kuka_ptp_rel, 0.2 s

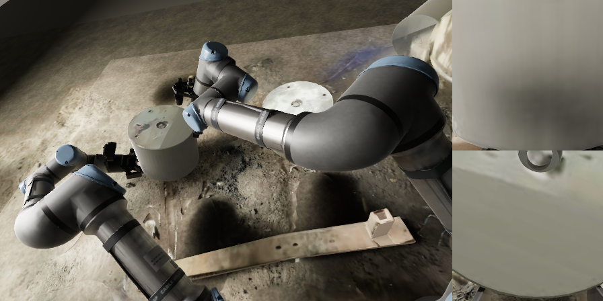R joints -54 -134 -61 -56 112 -46, 704 172 187, 3 49 -87, 100 -7 -1, 88. L joints -55 -153 -47 -129 43 156, 715 404 59, -5 -94 -34, -100 6 0, 56. Camera -2 0 848, 65 9 -76, -15 -96 -24

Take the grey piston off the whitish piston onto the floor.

R: PTP_REL {A1 0.09, A2 -0.30, A3 -0.18, A4 0.50, A5 -0.03, A6 0.09}
L: PTP_REL {A1 0.07, A2 -0.38, A3 0.10, A4 0.22, A5 0.05, A6 0.05}
L: GRIP(55.6)
